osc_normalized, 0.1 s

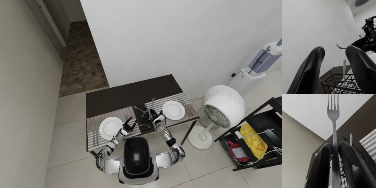R 369 -135 212, 96 25 -9, 10 -66 -75, 7. L 295 13 233, 53 -66 54, -58 -74 -34, 29. Camera -123 -26 1061, 62 -4 -79, -9 -100 -3

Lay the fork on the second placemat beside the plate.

[0.010, -0.028, -0.025, -0.046, 0.011, 0.008, 1.00, -0.001, -0.003, 0.006, -0.082, 0.083, -0.021, 0.11]
